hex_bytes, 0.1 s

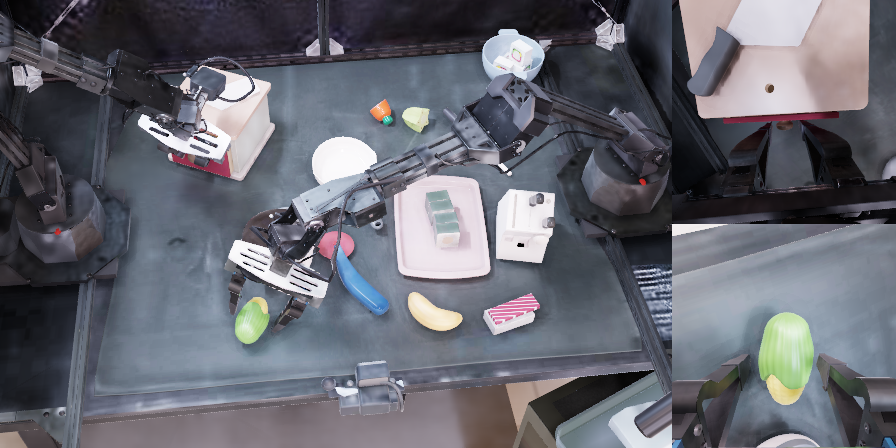R -128 1067 718, -38 92 -12, -91 -34 24, 58. L -250 1032 1026, 2 90 43, 91 16 -37, 36. Camera 1093, 0 76 65, 100 1 0

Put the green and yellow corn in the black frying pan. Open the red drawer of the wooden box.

8008037FC80A7FA8030DC80080080080080080071A
